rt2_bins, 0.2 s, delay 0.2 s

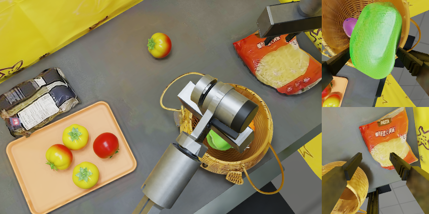R 460 -332 182, 6 2 -100, -40 -91 -4, 49. L 351 -75 189, -17 -18 -97, -96 -19 21, 72. Camera 287 146 1116, 21 -14 -97, -57 -82 0

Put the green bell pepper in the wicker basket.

0 128 128 128 128 128 128 117 126 128 120 128 128 128 62
